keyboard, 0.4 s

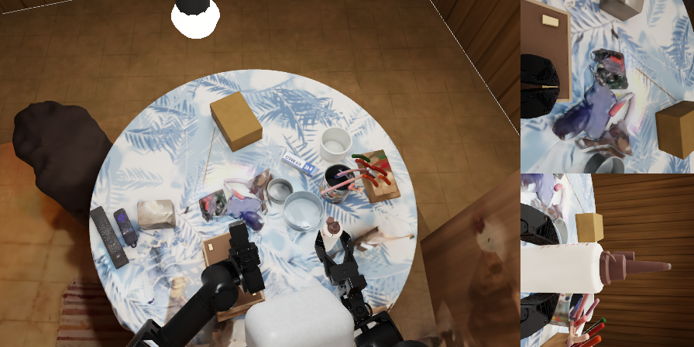R 219 1195 362, -22 8 97, 98 -1 22, 53. L -68 1247 356, -20 75 63, 95 0 31, 0. Camera 1348, 0 91 42, 100 0 0

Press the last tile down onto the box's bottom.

R> f14 x40 L> r11 w1
